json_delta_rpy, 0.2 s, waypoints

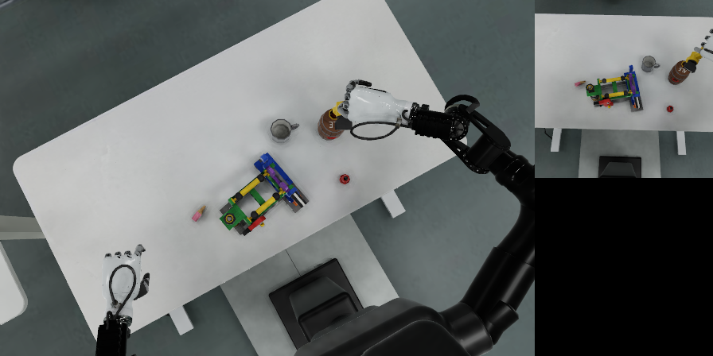R 512 -272 248, 18 18 -97, 45 86 25, 24, tips -67 134 179, -67 174 195, -65 125 143, -84 131 131, -103 137 120. L 413 333 254, 4 -42 -91, 92 -34 20, 51, tips 38 104 195, 40 186 209, 45 124 155, 66 127 146, 87 134 139. Camera 343 54 1395, 9 -5 -99, -48 -88 0

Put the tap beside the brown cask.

{"right": {"position": {"x": -1.0, "y": 0.2, "z": -13.2}, "rotation": {"roll": -0.1, "pitch": 0.0, "yaw": 0.0}, "grip": 0.00, "thumb": {"thumb_x": 0.0, "thumb_y": -0.1, "thumb_z": 0.0}}, "left": {"position": {"x": 3.5, "y": 12.3, "z": 1.5}, "rotation": {"roll": 2.6, "pitch": 0.3, "yaw": -0.4}, "grip": 0.61, "thumb": {"thumb_x": 0.0, "thumb_y": 0.6, "thumb_z": 0.0}, "index": {"index_x": 0.0, "index_y": -0.1, "index_z": 0.0}}}
